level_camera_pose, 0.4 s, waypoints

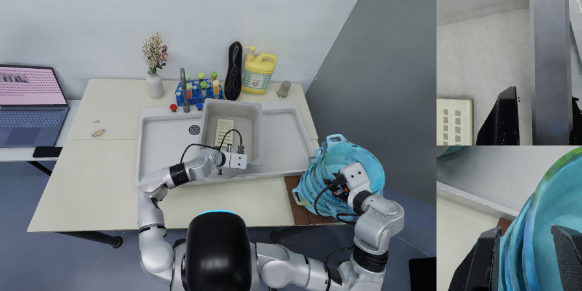R 361 570 240, -21 62 76, 89 -20 41, 28. L 99 724 369, 56 75 35, -8 47 -88, 15. Camera 868, 5 86 51, 100 -5 0
R590642310479562576589480541028 L525681342556575535492547412015

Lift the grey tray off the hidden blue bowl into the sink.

R592634308478549584590477537028 L525677342556575536493547412000
